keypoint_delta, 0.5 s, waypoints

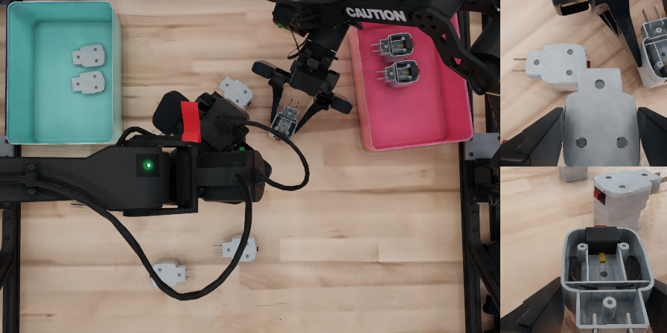R 79 664 108, -38 40 -83, -91 0 41, 42. L -21 580 83, 33 82 47, 78 4 -62, 41. Camera 700, 2 100 4, 100 -2 0

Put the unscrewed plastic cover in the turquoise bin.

R540385491446557555479556580 L300487581471526409534526437
